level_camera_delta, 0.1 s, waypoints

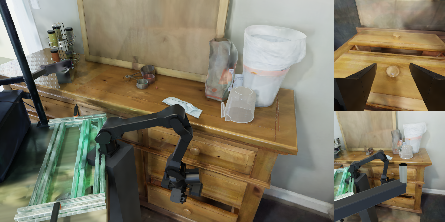R 88 928 700, 27 90 34, -91 13 39, 59. Camera 591, 0 56 83, 100 0 0

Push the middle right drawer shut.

done
